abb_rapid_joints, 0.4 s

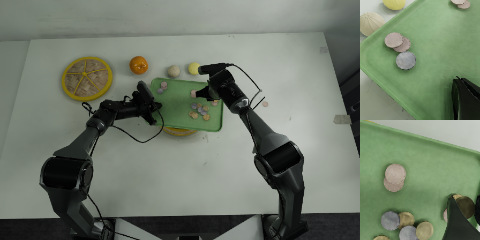R joints 27 124 -110 -12 66 24, 462 -112 109, 31 -6 -95, 10 -99 10, 22. L joints -8 111 -68 -70 39 104, 433 104 81, 38 -65 -66, -86 -51 1, 0. Camera 55 14 912, 36 1 -93, -2 -100 -2
T_ROB_R: MoveAbsJ [26.8,124.2,-109.6,-12.1,66.3,23.6], vmax, fine, tool0;
T_ROB_R: g_MoveTo 22.4;
T_ROB_L: MoveAbsJ [-7.9,110.6,-68.2,-70.1,38.9,104.2], vmax, fine, tool0;
T_ROB_L: g_MoveTo 0.0;

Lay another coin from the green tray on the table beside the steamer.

T_ROB_R: MoveAbsJ [18.6,115.2,-95.4,-9.3,59.1,15.4], vmax, fine, tool0;
T_ROB_R: g_MoveTo 19.5;
